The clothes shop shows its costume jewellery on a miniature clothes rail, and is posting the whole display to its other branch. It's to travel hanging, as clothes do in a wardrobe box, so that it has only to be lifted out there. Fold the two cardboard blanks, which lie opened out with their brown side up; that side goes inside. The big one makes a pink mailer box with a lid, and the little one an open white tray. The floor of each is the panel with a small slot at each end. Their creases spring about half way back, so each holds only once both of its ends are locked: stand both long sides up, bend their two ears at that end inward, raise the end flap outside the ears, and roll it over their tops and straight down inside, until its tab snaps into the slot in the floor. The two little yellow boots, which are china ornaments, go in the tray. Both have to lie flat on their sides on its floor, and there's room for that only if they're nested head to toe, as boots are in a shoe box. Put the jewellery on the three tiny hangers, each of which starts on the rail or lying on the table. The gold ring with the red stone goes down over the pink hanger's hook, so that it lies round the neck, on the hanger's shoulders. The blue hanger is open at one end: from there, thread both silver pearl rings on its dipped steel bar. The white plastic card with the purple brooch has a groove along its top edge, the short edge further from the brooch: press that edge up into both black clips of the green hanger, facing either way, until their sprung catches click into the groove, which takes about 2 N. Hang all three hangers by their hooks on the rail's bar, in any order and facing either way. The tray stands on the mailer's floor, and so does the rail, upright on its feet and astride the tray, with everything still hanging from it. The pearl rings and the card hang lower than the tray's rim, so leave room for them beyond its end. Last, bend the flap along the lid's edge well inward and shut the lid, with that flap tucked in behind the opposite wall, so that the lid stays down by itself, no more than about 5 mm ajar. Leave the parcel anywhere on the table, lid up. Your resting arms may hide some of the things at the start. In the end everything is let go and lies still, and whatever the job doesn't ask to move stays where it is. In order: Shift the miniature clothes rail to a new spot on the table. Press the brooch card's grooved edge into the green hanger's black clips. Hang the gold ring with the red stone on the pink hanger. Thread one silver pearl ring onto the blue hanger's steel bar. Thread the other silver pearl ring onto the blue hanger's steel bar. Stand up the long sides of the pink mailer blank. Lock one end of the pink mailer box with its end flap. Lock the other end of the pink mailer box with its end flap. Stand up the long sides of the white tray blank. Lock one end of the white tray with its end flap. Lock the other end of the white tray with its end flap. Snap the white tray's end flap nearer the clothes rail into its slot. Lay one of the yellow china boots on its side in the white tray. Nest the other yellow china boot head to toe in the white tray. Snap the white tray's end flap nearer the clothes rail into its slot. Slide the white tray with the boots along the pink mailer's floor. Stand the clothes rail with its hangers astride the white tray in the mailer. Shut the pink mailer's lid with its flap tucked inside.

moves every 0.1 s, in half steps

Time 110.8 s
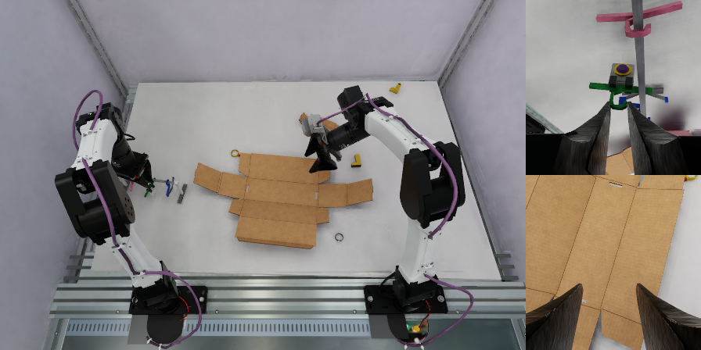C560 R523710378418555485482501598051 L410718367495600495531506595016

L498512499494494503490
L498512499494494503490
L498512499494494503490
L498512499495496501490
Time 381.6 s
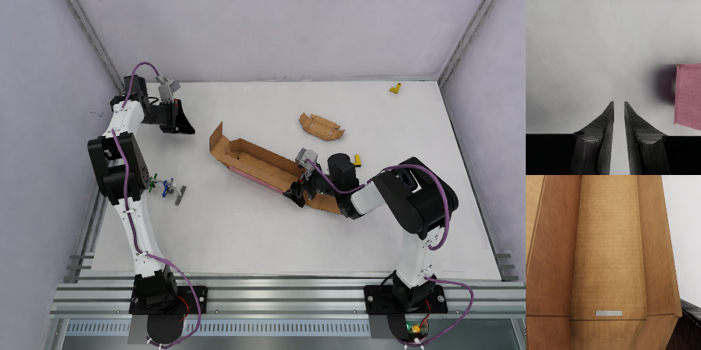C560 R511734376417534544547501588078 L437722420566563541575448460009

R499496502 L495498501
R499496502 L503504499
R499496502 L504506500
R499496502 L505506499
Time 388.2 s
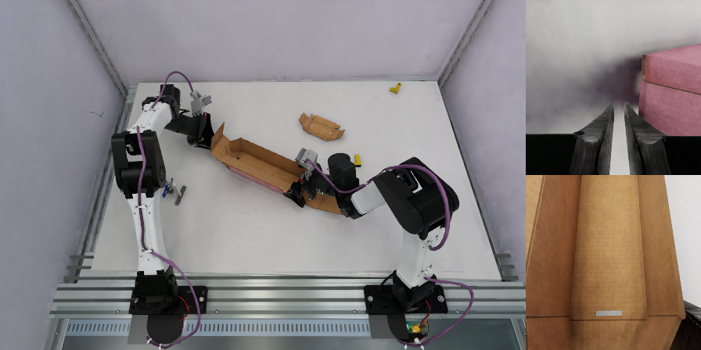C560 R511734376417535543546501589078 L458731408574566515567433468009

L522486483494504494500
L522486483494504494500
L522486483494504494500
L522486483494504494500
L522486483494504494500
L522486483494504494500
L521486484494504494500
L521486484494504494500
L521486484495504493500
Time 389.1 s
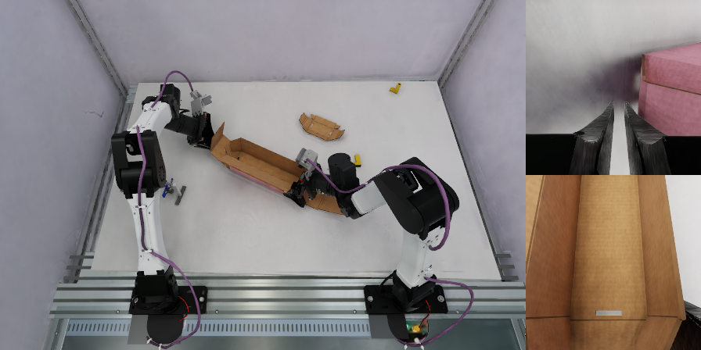C560 R512734376417534543546501589078 L458730407574566514567433468009

L521488484495504493500
L521490484495504493500
L521490484495504493500
L521490484495504493500
L521490484495504493500
L521490484495504493500
L508494491498500492500
L495498497501498491500
L484500504503496490500
L473504510506492490500
L460506516508490486500
L450510522510488487500
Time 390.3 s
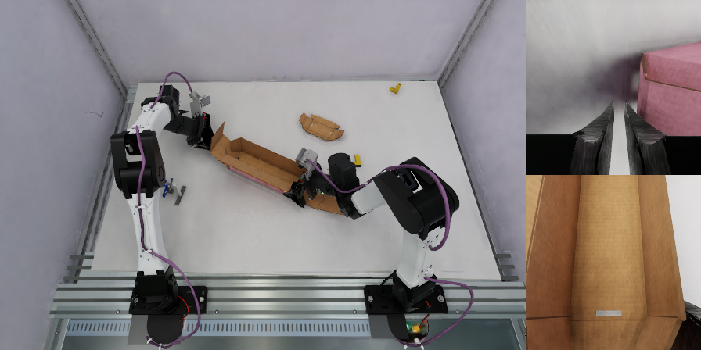C560 R512734376417534543546501589078 L458730407575565514565431469009

L437494533520486498500
L428480537527486509500
L417468542536484518500
L409446553544482528500
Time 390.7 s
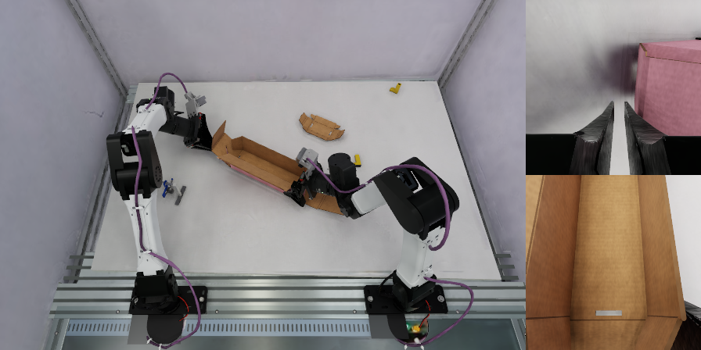C560 R512734377417535545548500588078 L456728406576562517564429470009

L415454554542484527500
L425476549534486525500
L435504541526488520500
L438520535518490517500
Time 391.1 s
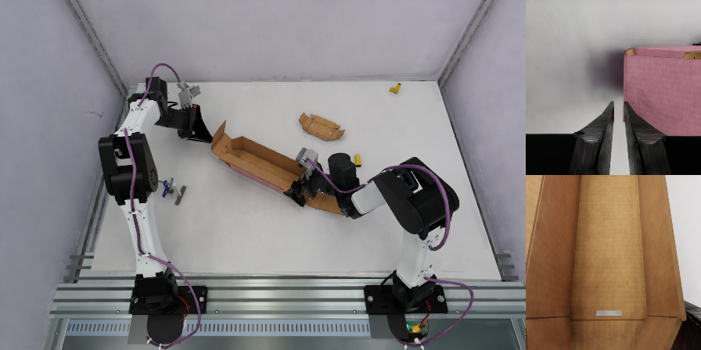C560 R512734377417535545548500588078 L453721409573563524568435465009

L439522534517490515500
L440518535517490515500
L446516533517490515500
L462514526516494512500
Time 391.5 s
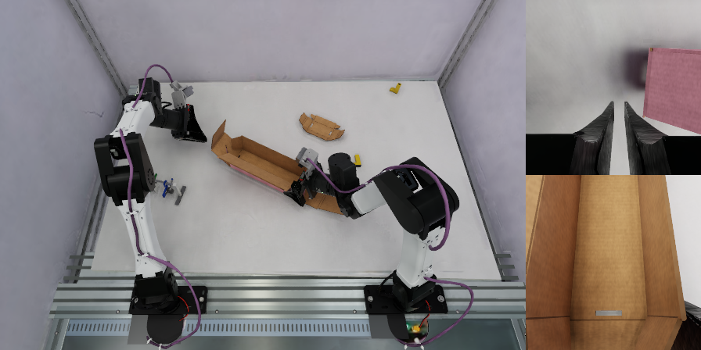C560 R512734377417534545548500588078 L447723411569566530572439467009

L484508519512500507500
L499500513510502503500
L504492509506504501500
L506492506
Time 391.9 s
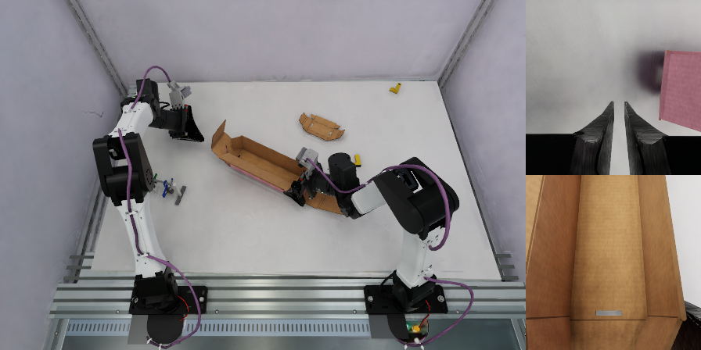C560 R512734377417534545548500588078 L445724413567567532574443464009

L506492501
L506492501
L503492502
L503494502
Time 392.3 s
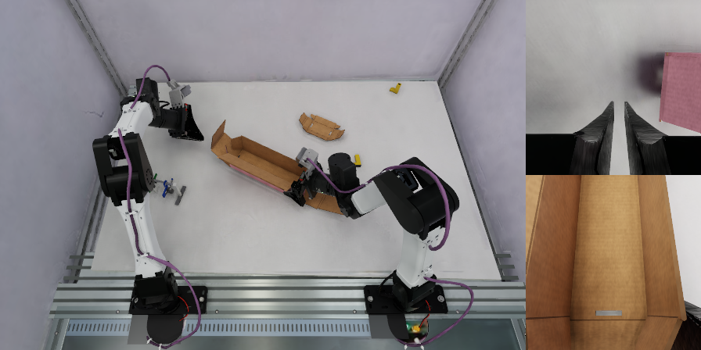C560 R512734377417534545547500588078 L445723414567566533574444463009

L504498498
L503502495
L502504492
L501504494
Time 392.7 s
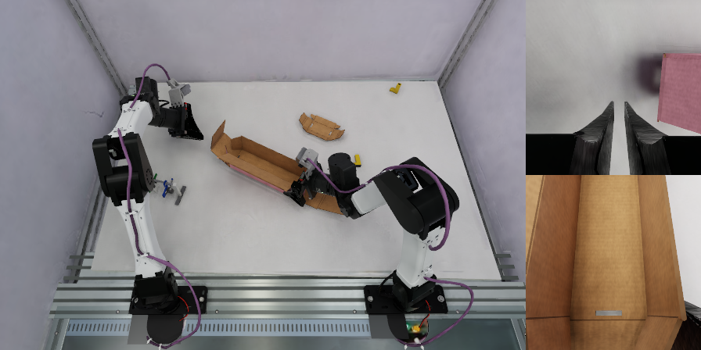C560 R512734377417534544547500588078 L445723413567567533574443463009

L502504497
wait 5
L505472499505500515500
L510440494509502528500
L514412492513504545490
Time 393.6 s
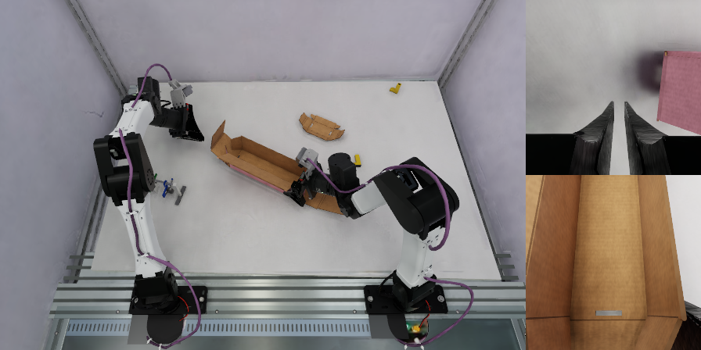C560 R512734377417534544547500588078 L445723413565569532575445464009

L516382493519506555490
L515376490526504559495
L510392483525500561500
L512424472519496562500
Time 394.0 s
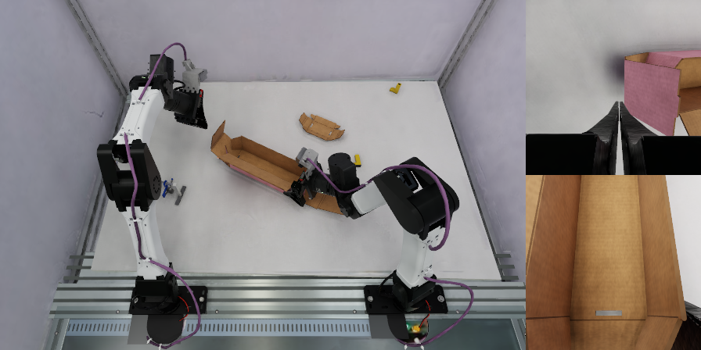C560 R512734377417534544547500588078 L452706412548580537584470455000

L514444471517494563500
L528464468513494565500
L537476464510492566500
L533492468507490560500
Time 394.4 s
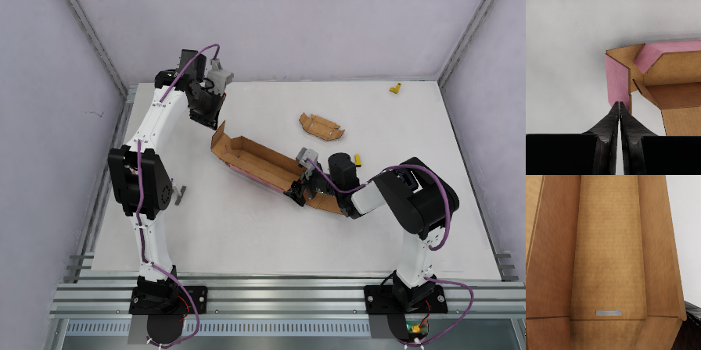C560 R512734377417534544547500588078 L460703407529587539586493450000

L523506472506486552500
L498526487504482537500
L483548497501482526500
L474572501496482519500
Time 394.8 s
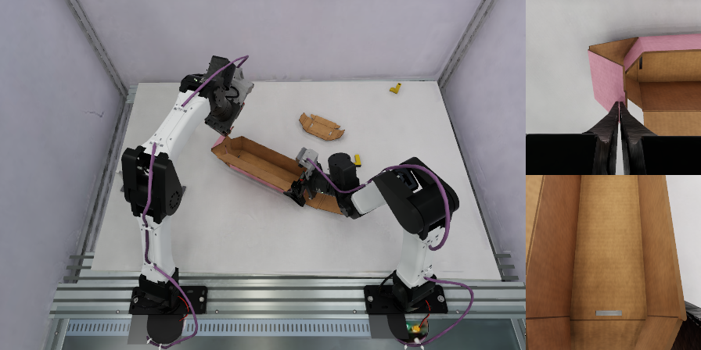C560 R512734377417534544547500588078 L466706403512592538586510450000

L476586505494484515500
L485590510495488513500
L490594513495488513500
L491574511497490510500
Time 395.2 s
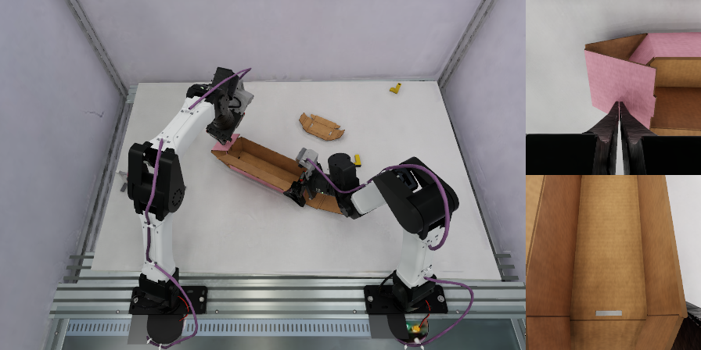C560 R512734377417534544547500588078 L465716402507594535586512451000

L499560506500490507500
L511556497500492504500
L518558490498492503500
L529558482496494500500
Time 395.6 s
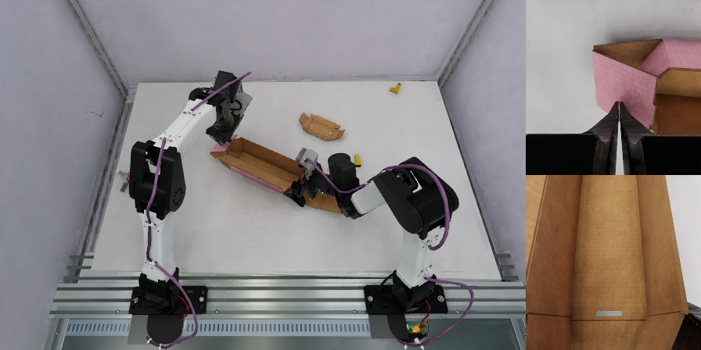C560 R512735377417534544547501588078 L463719404501593538587518455000

L534552478495496497500
L543548474493498496500
L550546469491498492500
L557542466489500491500
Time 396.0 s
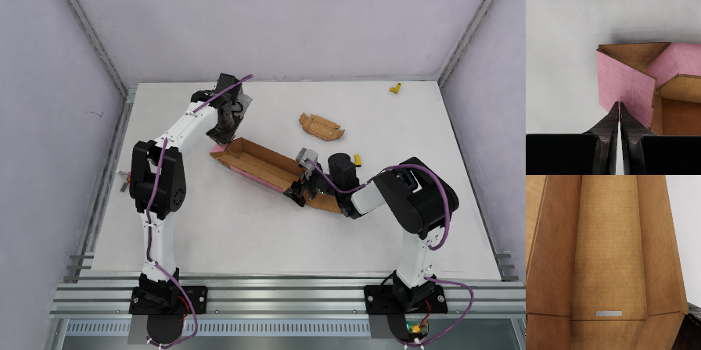C560 R512735377417534544547501588078 L462721405497592540587522456000

L561544464488500488500
L565544459488500488500
L571544458486500487500
L569544457487502486500
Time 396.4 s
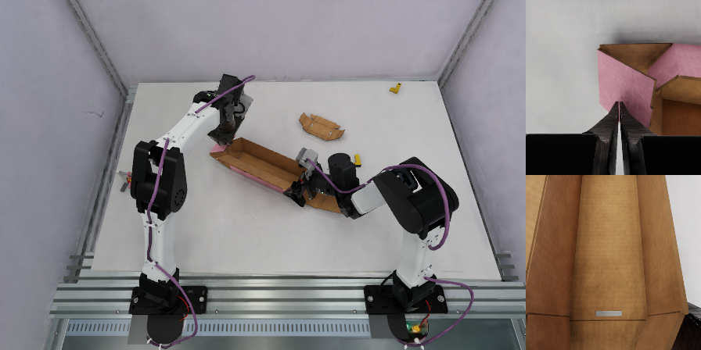C560 R512735377417535544547501588078 L462721405495591541587524457000

L568544459487502483500
L568546459485502482500
L568546459485502482500
L568546459485504482500
L568546459485504482500
L568546459483504481500
L568546459483504481500
L568546459483504481500
L568546459483504481500
L568546459483504481500
L568546459483504481500
L568546459483504481500
L568546459483504481500
L568546459483504481500
L500500500500500500500
hold
L504502498
L505502499
L514488496494504490500
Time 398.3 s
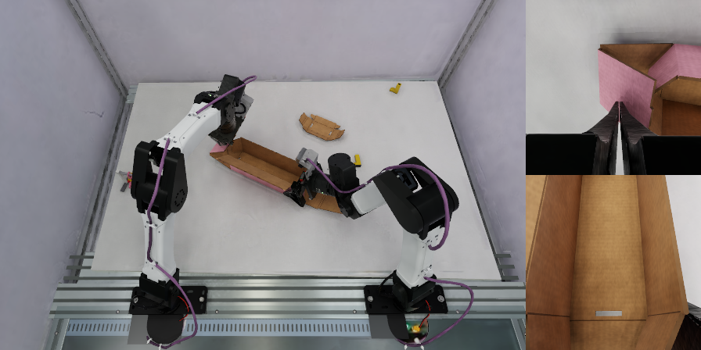C560 R512735377417535544547501588078 L462720405493591541587525458000

L524472495490508482500
L534464490491508481500
L537466484491508483500
L531484474492504493500
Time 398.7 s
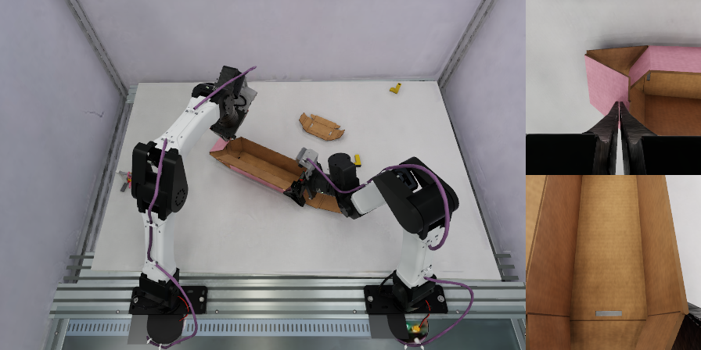C560 R512734377417534544547500588078 L467715405504592539587516453000

L528490472495502497500
L530490476
L523490484
L521490484
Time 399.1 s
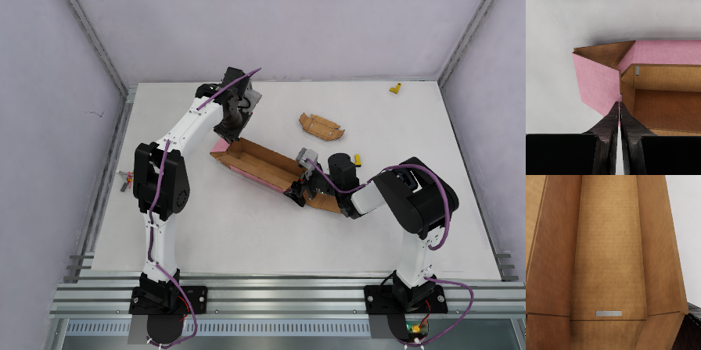C560 R512735377417534544547501588078 L470715402505593537586515451000

L521490484
L526492483
L531492479
L534492478
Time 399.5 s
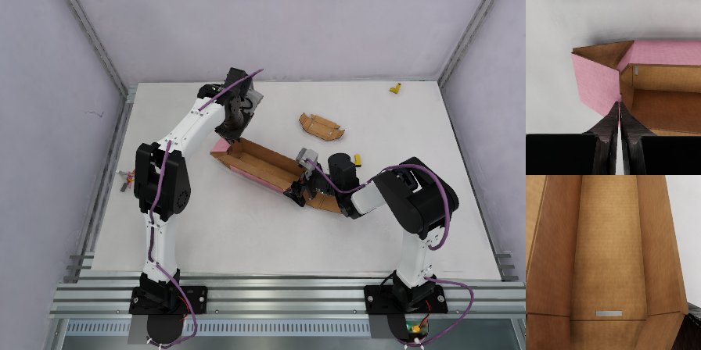C560 R512735377417534544547501588078 L471715402504593537586516451000

L532494477500496496500
L528494479499496495500
L524494482499496495500
L521494484499496495500
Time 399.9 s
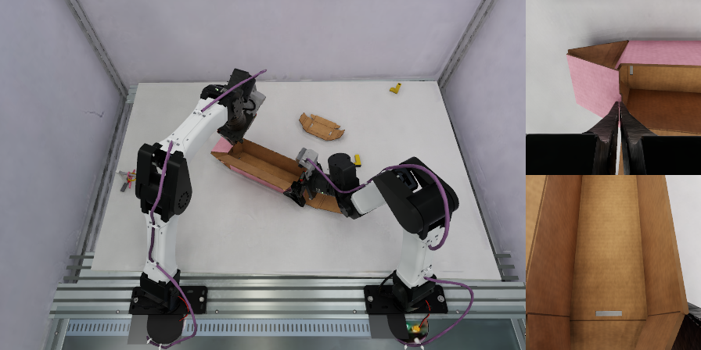C560 R512735377417534544547501588078 L472714401504593537586516451000

L520494486499496495500
L518494485500496496500
L518494485500496496500
L517494487
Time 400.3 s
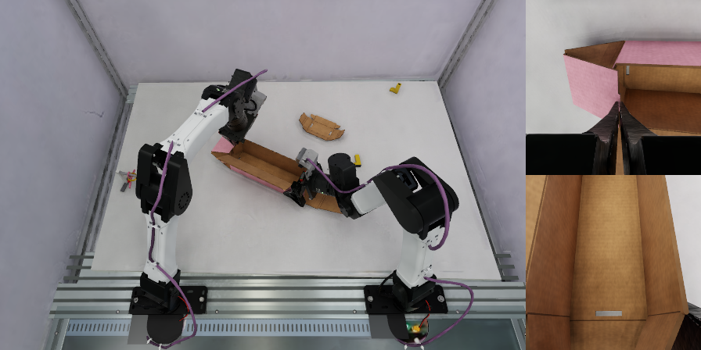C560 R512734377417534544547501588078 L475714400505593537587515452000

L511496490
L492496498
L476496505
L477494507502496504500
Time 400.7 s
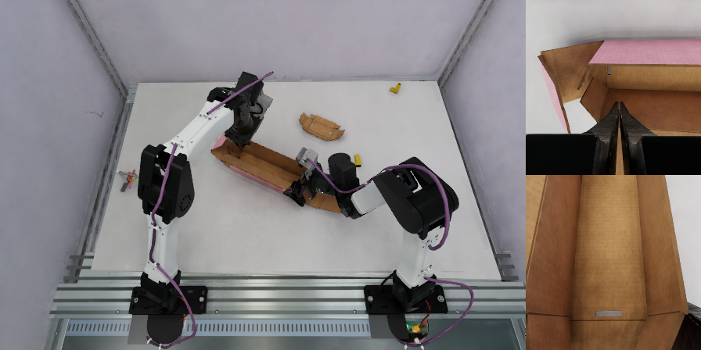C560 R512734377417534544547500588078 L478715398507593536586512451000

L481494509
L482496510
L487498506
L493498505
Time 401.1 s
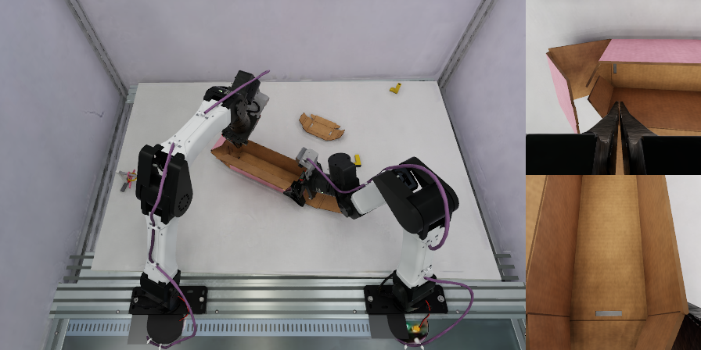C560 R512734377417534544547500588078 L476714398507593536587512453000

L498498503
hold
hold
hold
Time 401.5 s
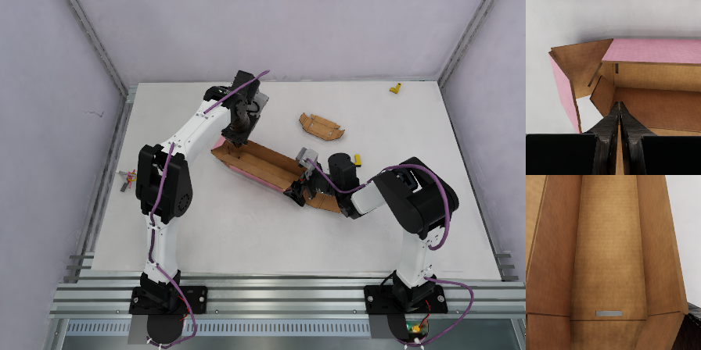C560 R512734377417534544547500588078 L476714399506593536587513453000

hold
L501498503
L498496503
L495496504502502501500
L497496505
L497496505
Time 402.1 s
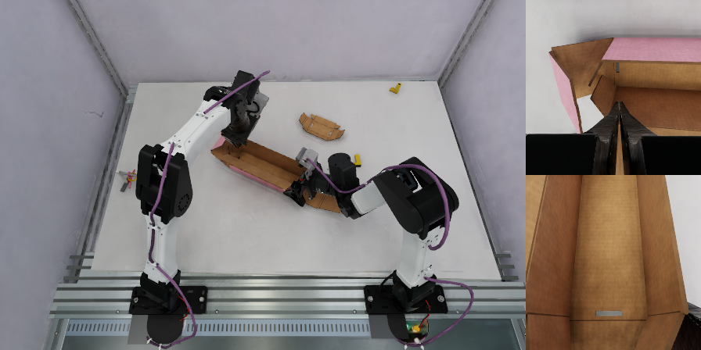C560 R512734377417534544547500588078 L476714398506593536587514452000

L498496503
L498496503
L498496503
L498496503
L500496504
L501496503
L501496503
L501496503
L501496503
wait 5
L487500511
L473502519498500499500
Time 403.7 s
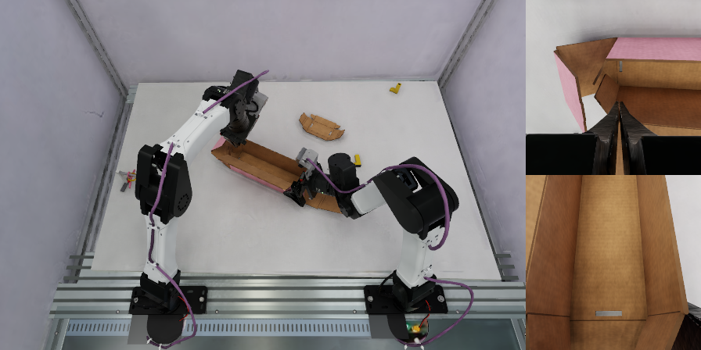C560 R512734377417534544547500588078 L474714399505593537587514452000

L460504525
L455506529496500495500
L456518523493502496500
L464524518489504496500
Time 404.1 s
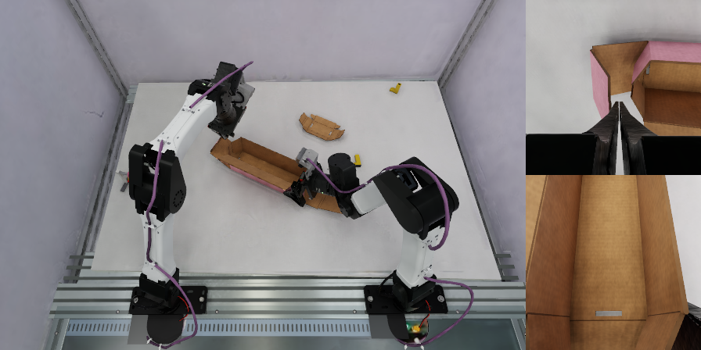C560 R512734377417534544547500588078 L465711405505592540588515456000

L481530509488506497500
L497534501488506497500
L508542491485506498500
L513558486484506500500
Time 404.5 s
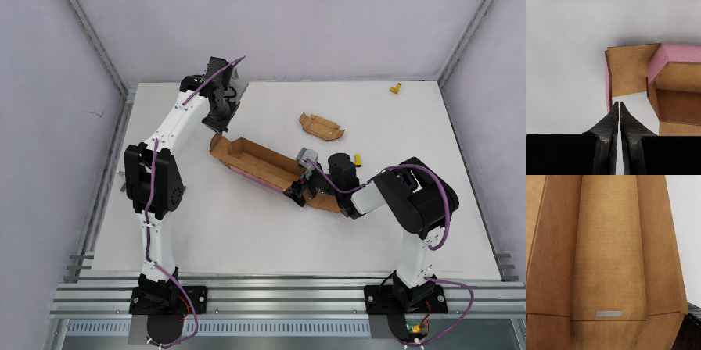C560 R512734377417534544547500588078 L462709407506591541588514455000

L513568486484506500500
L513576486483504502500
L513576486481504501500
L512578488483504502500
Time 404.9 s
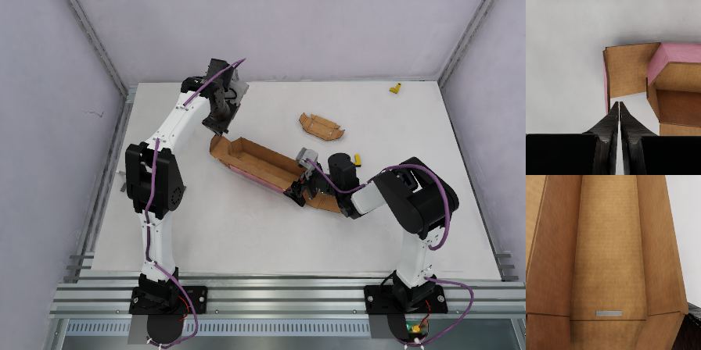C560 R512734377417534544547500588078 L462711407506592540588514455000

L513576489484504500500
L513576489484504500500
L513578489484504500500
L514580487484504500500
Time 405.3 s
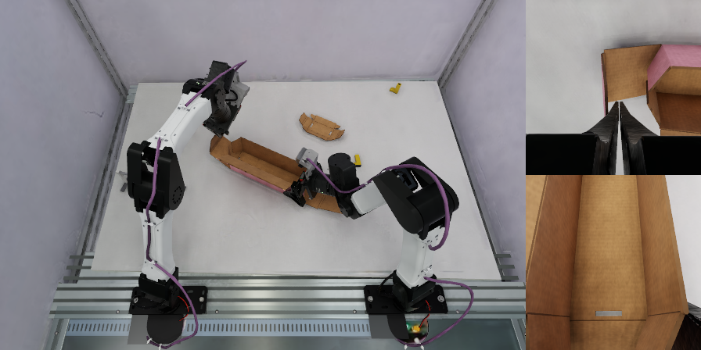C560 R512734377417534544547500588078 L463713407506592539588514454000

L513576486484504500500
L513570486486502501500
L513562486487504499500
L513560486487504499500
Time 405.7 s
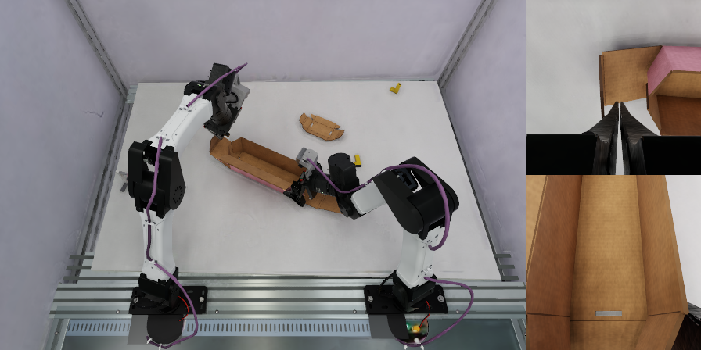C560 R512734377417534544547500588078 L463715407506592539588514454000

L511558485487502499500
L513556486487502499500
L511550485487502499500
L509538489491502499500
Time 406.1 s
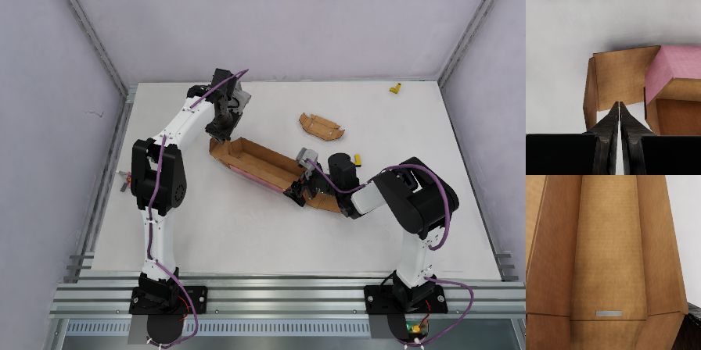C560 R512734377417534544547500588078 L463721406505594534588512453000

L507516492
L505498499
L502490504
L502488504
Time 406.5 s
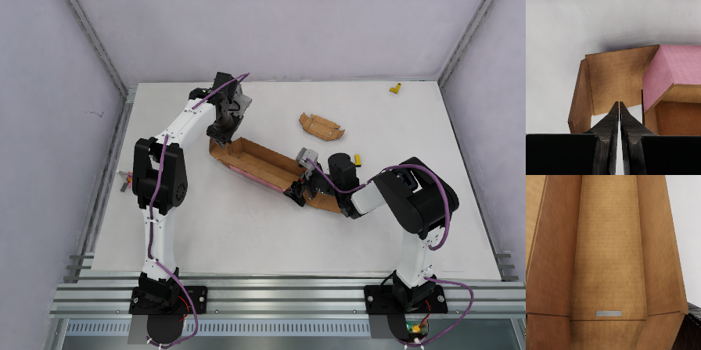C560 R512734377417534544547500588078 L463724405506594533587511453000

L502490501
L502490501
L502490501
L502490501
L502490501
L502490501
L502490501
L509498496502500501500
L518506492502500504500
L524510486504500505500
L522514485503498506500
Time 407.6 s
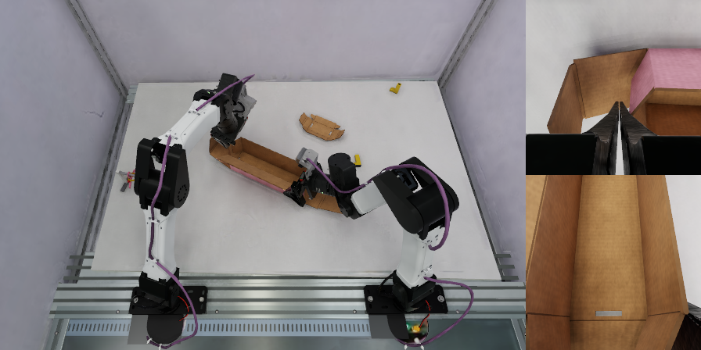C560 R512734377417534544547501588078 L466724405506594534587512451000

L513514486503496506500
L515510486
L519512483
L523512481
